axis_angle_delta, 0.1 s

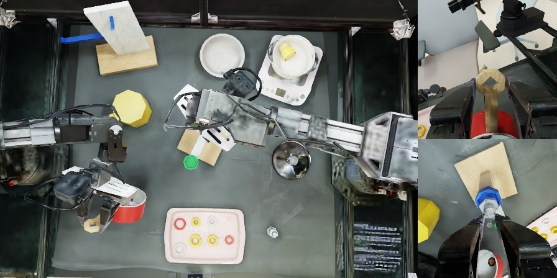R 88 -13 188, 0 0 -100, -70 -72 0, 14. L -133 222 211, -92 25 -30, 30 95 -13, 36. Camera 3 -17 860, 9 -1 -100, 3 -100 1

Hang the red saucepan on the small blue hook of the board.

right position: 0.0 0.0 0.0; gripper: 0.0
left position: 2.6 -2.8 0.8; rotation: 0.43 0.72 0.54 20.0; gripper: 0.0
